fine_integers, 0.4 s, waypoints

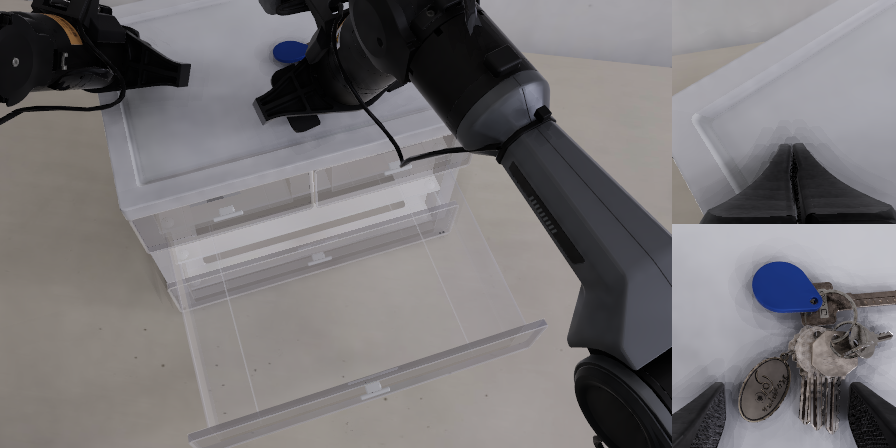R 410 36 244, 39 32 -87, 62 -79 -1, 65. L 433 225 243, 69 -11 -72, -17 -99 0, 0. Camera 17 -29 717, 47 7 -88, 14 -99 0
40952,3642,24387,-27176,-9369,-7190,6468,43338,22456,24265,28474,-2401,11587,0

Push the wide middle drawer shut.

32917,1505,27336,-27207,-9310,-7340,2492,43033,22557,23370,28688,-2383,10961,0
